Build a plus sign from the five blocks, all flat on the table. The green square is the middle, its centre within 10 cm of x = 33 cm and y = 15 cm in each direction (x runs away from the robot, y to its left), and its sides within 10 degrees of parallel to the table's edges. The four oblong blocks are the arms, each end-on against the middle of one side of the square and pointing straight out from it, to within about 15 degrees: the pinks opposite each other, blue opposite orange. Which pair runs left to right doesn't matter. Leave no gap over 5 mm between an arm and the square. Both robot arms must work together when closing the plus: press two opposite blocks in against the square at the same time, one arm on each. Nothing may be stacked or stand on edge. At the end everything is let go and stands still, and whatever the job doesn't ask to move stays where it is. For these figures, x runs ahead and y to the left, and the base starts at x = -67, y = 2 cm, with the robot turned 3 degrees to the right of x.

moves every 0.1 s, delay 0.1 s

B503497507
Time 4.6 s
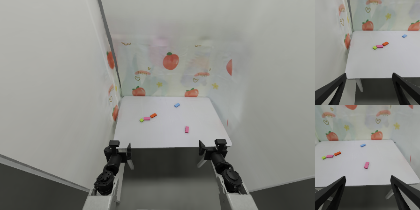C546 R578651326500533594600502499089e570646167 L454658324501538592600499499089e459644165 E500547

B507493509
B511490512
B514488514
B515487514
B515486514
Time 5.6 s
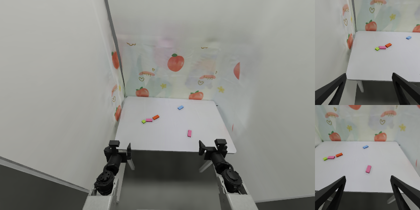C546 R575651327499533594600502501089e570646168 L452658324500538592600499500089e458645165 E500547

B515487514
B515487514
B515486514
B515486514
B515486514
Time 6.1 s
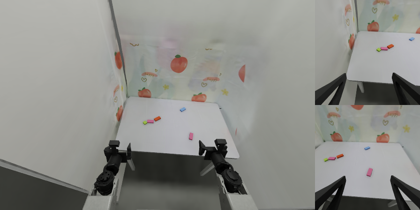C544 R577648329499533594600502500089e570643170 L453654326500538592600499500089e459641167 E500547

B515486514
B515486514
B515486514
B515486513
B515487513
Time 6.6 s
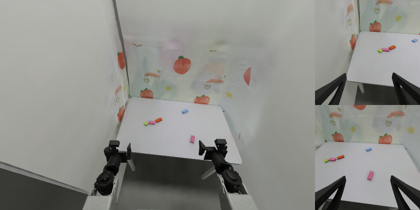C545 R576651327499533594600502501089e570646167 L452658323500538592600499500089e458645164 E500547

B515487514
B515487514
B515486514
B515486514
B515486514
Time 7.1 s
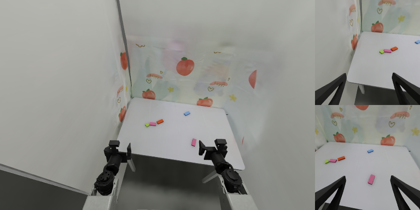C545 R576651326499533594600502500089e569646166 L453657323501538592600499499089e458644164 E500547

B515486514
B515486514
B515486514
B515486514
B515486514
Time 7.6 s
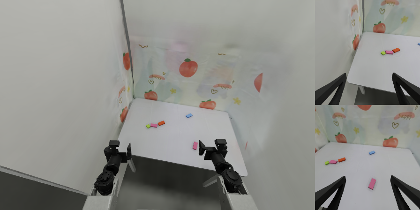C545 R579652330499533594600502500089e573647170 L456659327501538592600499499089e461646168 E500547

B515486513
B515486513
B515486514
B515486514
B515486514
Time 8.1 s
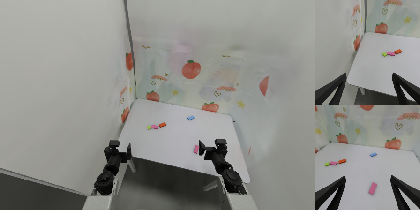C545 R577651326500533594600502499089e569646167 L453657325501538592600499499089e458644166 E500547

B515486514
B515487514
B515487514
B515487514
B515486514
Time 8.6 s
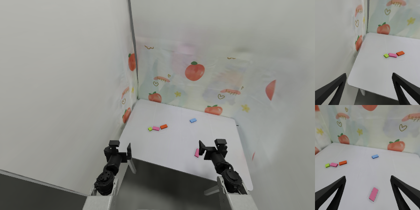C546 R577649328498533594600502502089e573644168 L454655323499538592600499501089e462642164 E500547

B515486513
B515486513
B515486514
B514486514
B514486514
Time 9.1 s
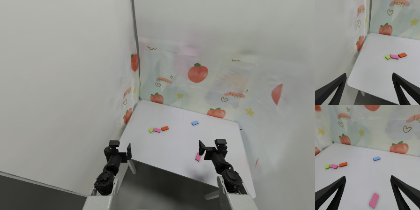C545 R575648329498533594600502501089e570643170 L452655325500538592600499500089e459641166 E500547

B514486514
B515486514
B515486514
B515486514
B515486514
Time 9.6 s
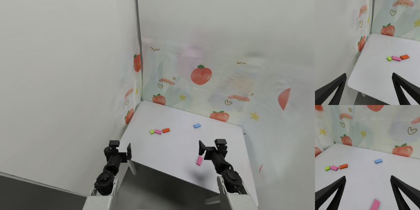C546 R578653328499533594600502500089e572648169 L454659325501538592600499500089e460646166 E500547

B515486514
B515486514
B515486514
B514486514
B514486513
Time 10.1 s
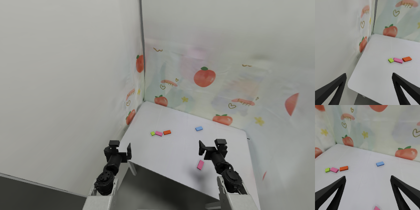C546 R569651327499533594600502500089e563646168 L445658324501538592600499500089e451644165 E500547

B514486513
B514486513
B515486514
B515486514
B515486514
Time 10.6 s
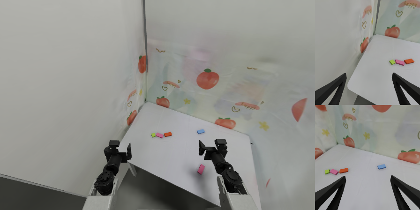C545 R576649328499533594600502500089e569644169 L452655326501538592600499499089e457642167 E500547

B515486514
B514486514
B514486514
B514486514
B515486514
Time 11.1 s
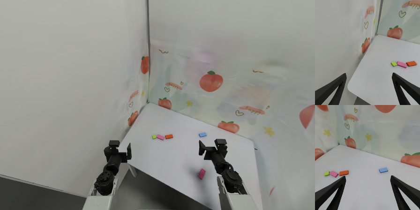C545 R572647331500533594600502499089e564642172 L448654330502538592600499498089e452641171 E500547

B515486514
B515486514
B515486514
B514486514
B514486513
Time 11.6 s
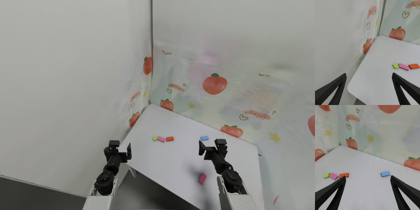C545 R578651326499533594600502500089e571646166 L455657323501538592600499499089e460644164 E500547

B514486513
B514486513
B511489510
B507492506
B504495503
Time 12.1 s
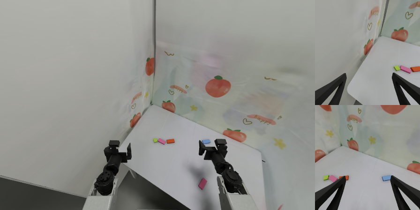C545 R577649327500533594600502499089e569644168 L453656325501538592600499499089e457643166 E500547

hold
hold
hold
hold
R500502498499501500483
R500505497499502500483
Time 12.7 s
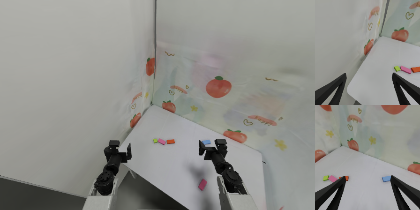C545 R577649327500533594600502499085e568644167 L453656325502538592600499499089e457643166 E500547

R501511492497504500492
R501516488496506500500
R500522482494509501500e490493486
R500527479492510502500e490492485
R499531477491510502500
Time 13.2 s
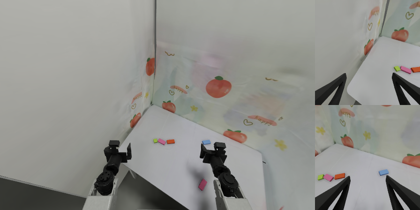C545 R577655322510538592599502488071e564643164 L453656325502538592600499499089e457643166 E500547

R502532476491512501500
R500523483494508502500e492494490
R497523482494508503500e499494490
R503526479493509501500
R505525481493509500500
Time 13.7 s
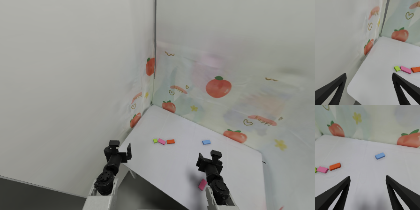C545 R578668312523550584596503471071e558639158 L453656325502538592600499499089e457643166 E500547

R499527480493509503500
R498528478493511503500e496495493
R499525481493510503500e508498494
R499526481493508502500
R507527478493511501500
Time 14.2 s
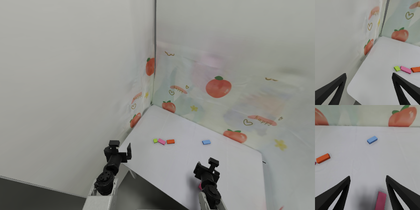C545 R577681303534561572589503455071e554637155 L453656325502538592600499499089e457643166 E500547

R501524481495509503500e500498496
R495526480494509505500e505498496
R502526481494508503500
R508519484495508501500
R499517486496507503500
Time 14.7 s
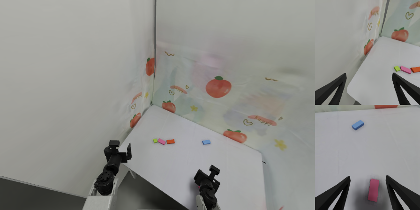C545 R580693293543569559581500441071e553636154 L453656325502538592600499499089e457643166 E500547

R496517487496507504500e500500500
R499512491497504502500e515502499 Le500500500
R502509494498502500500
R505506495
R502508493498504501500
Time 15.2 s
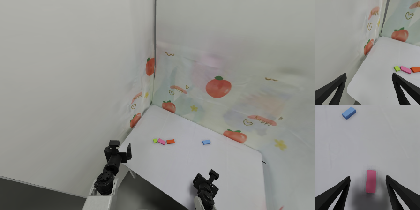C545 R580699288544573551575500434071e553636154 L453656325502538592600499499089e457643166 E500547

R497506496499502502500e507501500 Le500500500
R498505496499502501500e507501500
R502505496499502500500
R504504496e507501500 Le500500500
R500504497
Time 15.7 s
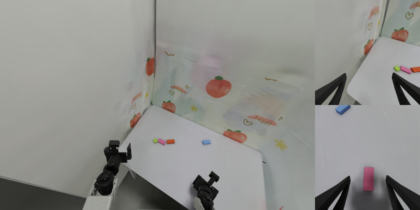C545 R580702285546575548572500431071e553636154 L453656325502538592600499499089e457643166 E500547

R498505497499501501500
R502504497e503501500 Le500500500
R501504497499502501500
R501505496
R501504497
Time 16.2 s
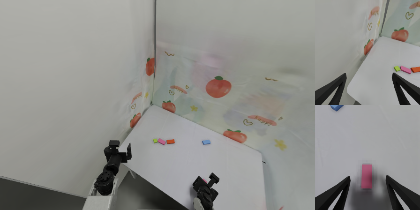C545 R579704284545577546571500429071e554636154 L453656325502538592600499499089e457643166 E500547

R500502498
hold
hold
R501504502 L502502501500501500482
R502507504 L503503502499502500482
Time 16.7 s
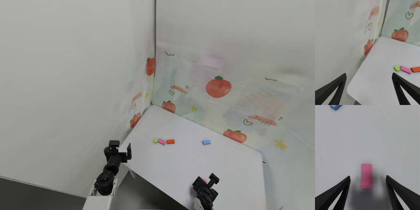C545 R579704284546577545570500429071e554636154 L453656325502538592600499499085e457643166 E500547

R504514506 L507507505498505500491
R505517509e496507512 L510511508497508500500
R505518509e496507512 L514514512496511501500
R503519506 L516516514495512501500
R500515504 L519519516495514501500
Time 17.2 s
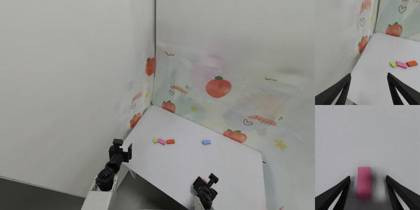C545 R582712285546577545570499429071e555638157 L458661328513543589599500486071e450644171 E500547

R499510502 L520521517494516501500
R499505501500500500460 L520523518494517502500
R500503502500500500460 L519522520494517503500
R500501501500500500460 L511513515497510503500
R499500501500500500481 L512512515497510503500
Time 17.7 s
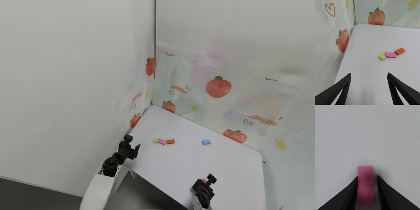C545 R581716286546577544570499429032e555639159 L469672335535553578591499460071e436647185 E500547

R499501501500500500491 L518517516496514503500
R499501501500500500491 L515518510496512503500
R499501501500500500491 L507513517497510504500
L513515519497513504500
L514517512496511503500
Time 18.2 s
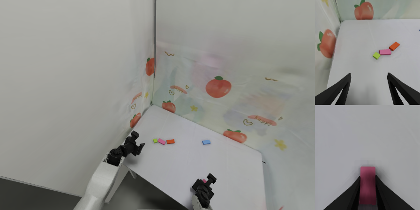C545 R581716286546577544570499429027e554639159 L478680340548559565581499442071e428647198 E500547

R500497500 L509513517497510504500
R500492500 L514515519497514505500
R500493500 L512516514497511504500
R500487501 L509511519499510504500
R500482501 L514514520498514505500
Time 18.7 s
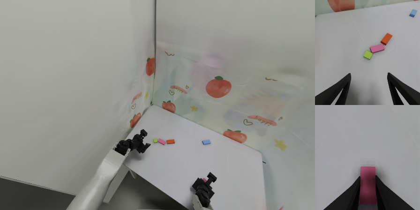C545 R581714287546577545570500429027e554639159 L487689346557566550567498426071e422646216 E500547

R500485502 L512517512497511504500
R498489507500499500490 L509510519499510504500
R495491512 L514512521499513505500
R492493522500498500490 L518521517497515506500
R490494532 L516514521499513505500
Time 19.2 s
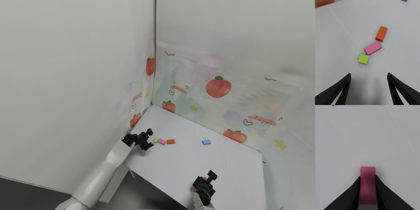C545 R581709289546577544571499430027e553640160 L494699350561573532548498412071e422644233 E500547

R488496538501497500490 L512508519500509503500
R488498538 L510505516500507502500
R491498529500498500490e491509525 L508504509500505502500
R497498515e500505512 L505504503e503498508
R493498518500499500490 L504502501499502500500
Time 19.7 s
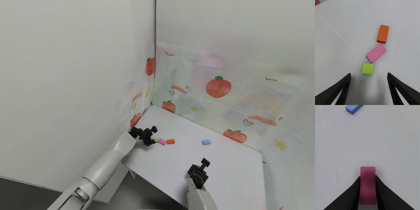C545 R575708306543577547573500432027e552645173 L499703357561576523535500406071e425641246 E500547

R492500526500498500490 L503503501
R496501520e507507518 L503503501e502500503
R495495524501498500490 L504500502500501500500
R494497528500497499490 L504499502
R497500519e505506518 L503499501e502500502
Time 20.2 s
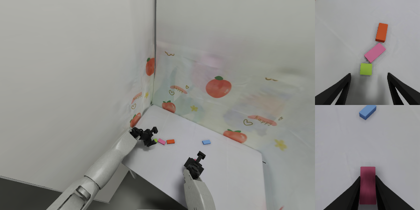C545 R571707316541577549575501434027e553648182 L500705357561577521534499406071e425641247 E500547

R495500522 L502499500
R493497529501498499490 L502500499
R490498536501497499490 L503500500
R488496539501497500490
R489496537500497500490
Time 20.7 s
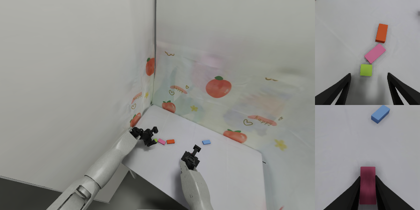C545 R568709327541577549577500436027e553651194 L501705357561577521533499406071e426641248 E500547

R489497536
R488497537500497500490
R487497536501497500490
R488497537501497500490e490498533
R489498537e489497535
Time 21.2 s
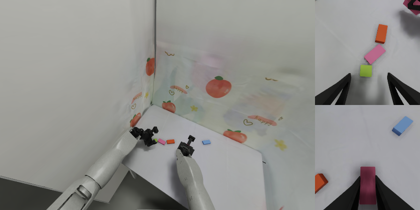C545 R563709345538577551580499440027e552652210 L501705357561577521533499406071e426641248 E500547

R486498535500498500490
R487496537501497500490
R488496538501497500490
R490497535500497500490
R488496537
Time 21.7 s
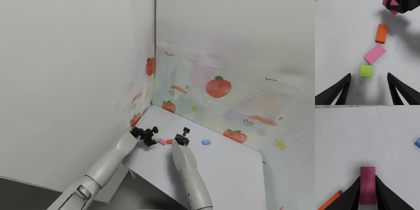C545 R558709361536577552583499444027e549650226 L501705357561577521533499406071e426641248 E500547

R487497538501497500490
R488497532
R490496532501498500490
R491498532500498500490
R493499523
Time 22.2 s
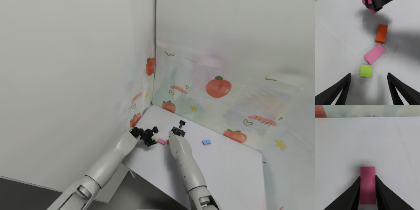C545 R553710377534577553585499447027e548647242 L501705357561577521533499406071e426641248 E500547

R495498521e506493522
R495501519501499500490e507493520
R498506516
R505502511
R505503508
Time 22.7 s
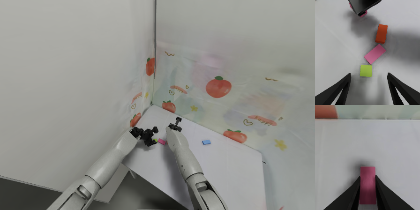C545 R548711386532578554586500449027e549643252 L501705357561577521533499406071e426641248 E500547

R503503507501499500490
R502505506
R504504505
R504505505e510498508
R504505504e510498508
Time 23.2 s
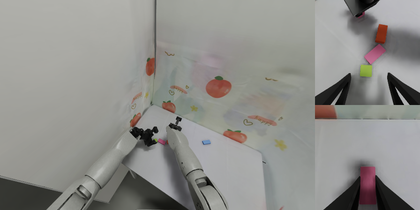C545 R548713388531578555586501450027e549641255 L501705357561577521533499406071e426641248 E500547

R508504504
R509502503
R506501502
R503500502
R502499501
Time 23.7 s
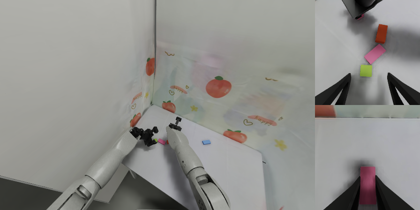C545 R548715389532578555586500450027e551641257 L501705357561577521533499406071e426641248 E500547

R503499501
R503499501
R503499501
R502499501
hold
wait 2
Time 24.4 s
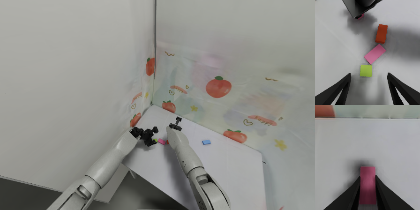C545 R549715389532577555586500450027e551641258 L501705357561577521533499406071e426641248 E500547

hold
R502501502 L500503501501501500500
R503501504 L501506502
R504503505 L503513504500503501500
R504504505 L505516506500504500500
R502503503499500499540 L505517506
R501501501499500499540 L504516506500501500500
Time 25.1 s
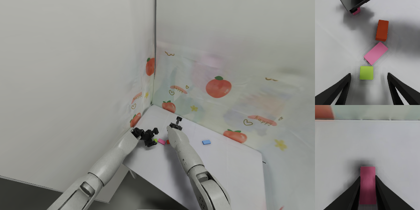C545 R550716391532577555586500450032e552640260 L502710358562576518529499404071e428641251 E500547

R499500500500500500534 L502514502
R499501499500500500514e507501501 L501511501
R499498498e507501500 L500506501501500500460
R503494499 L500503501501500501460
R505486498 L500502500500500501460
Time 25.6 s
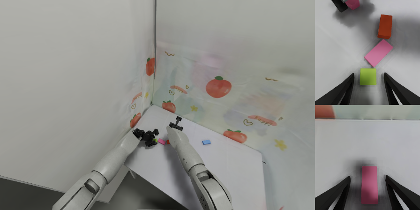C545 R550716391532577555587500450070e554640260 L502715359562576518528499404048e431641253 E500547

R504482497500499500500 L500502501500500500480
R507479494500497501500 L500501501500500500489
R512482488499496500500 L500502500500500500490
R520489483499495500520 L500497499500500500490
R524494482499494500520 L500493499
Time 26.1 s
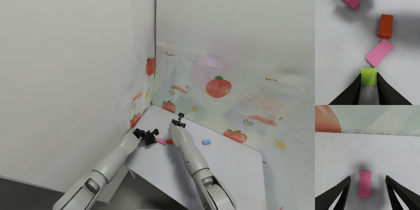C545 R554704391530576558589500454074e558643255 L503715360562576518528499404029e432641253 E500547

R527499481499492500511 L500485500
R530503479499492499500 L500480501500499500490
R532504477500491499500 L503482503501497500490
R532505476499490500500 L507486503501495500490
R520505483499494500500e523504482 L507494500500496500490
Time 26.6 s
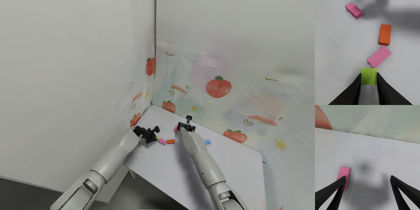C545 R568702383521576561594500467089e573648243 L504708361561577520531501405029e431641253 E500547

R521503484499495499500e524502483 L512499501499494499490
R518502481499491501500 L518500505500491499490
R510501486500492501500 L517500502500494499490
R527501485500495499500 L522499502500493499490
R529503481499493499500 L524499507500488499490
